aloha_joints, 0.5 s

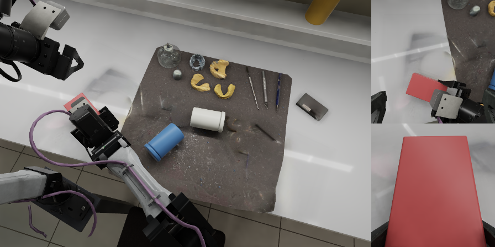R joints 71 156 133 -18 1 1, 224 348 55, 26 72 -65, 94 -34 1, 70. L joints 13 75 91 -78 5 11, 281 360 311, 48 2 -88, 2 -100 -1, 90. Camera 112 -42 761, 32 17 -93, 46 -89 0
[0.232, 1.310, 1.592, -1.360, 0.093, 0.193, 1.00, 1.246, 2.716, 2.324, -0.307, 0.019, 0.011, 0.78]

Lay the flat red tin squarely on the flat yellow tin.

[0.232, 1.310, 1.592, -1.360, 0.093, 0.193, 1.00, 1.247, 2.723, 2.332, -0.317, 0.026, 0.012, 1.00]
